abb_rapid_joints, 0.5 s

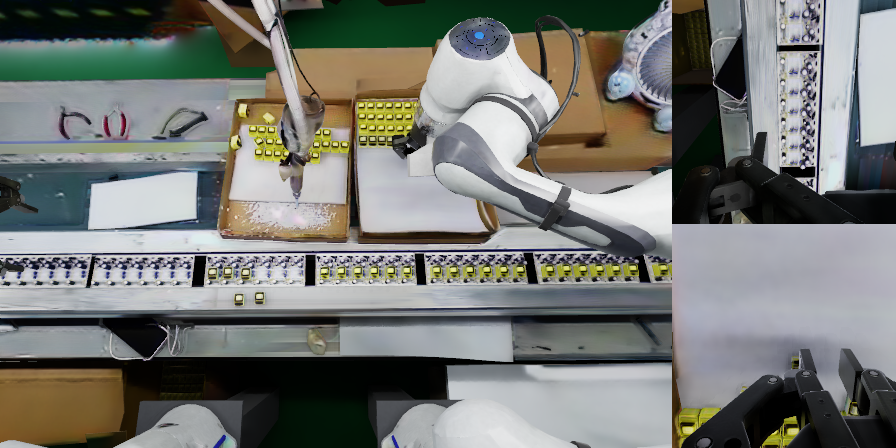R joints -76 70 85 -124 -78 106 43, 546 -222 62, 4 -1 -100, -5 100 -1, 25. L joints -23 -39 51 -148 33 118 94, 338 433 201, 0 0 -100, 100 0 0, 88. Camera 191 -54 762, 29 1 -96, 0 -100 -1
T_ROB_R: MoveAbsJ [-75.9,70.2,85.2,-124.0,-77.7,106.1,42.5], vmax, fine, tool0;
T_ROB_R: g_MoveTo 24.5;
T_ROB_L: MoveAbsJ [-23.0,-38.6,51.0,-148.2,32.7,117.7,93.8], vmax, fine, tool0;
T_ROB_L: g_MoveTo 88.3;

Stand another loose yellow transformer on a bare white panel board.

T_ROB_R: MoveAbsJ [-72.4,71.6,83.3,-117.9,-76.3,104.6,38.4], vmax, fine, tool0;
T_ROB_R: g_MoveTo 24.6;
T_ROB_L: g_MoveTo 88.4;
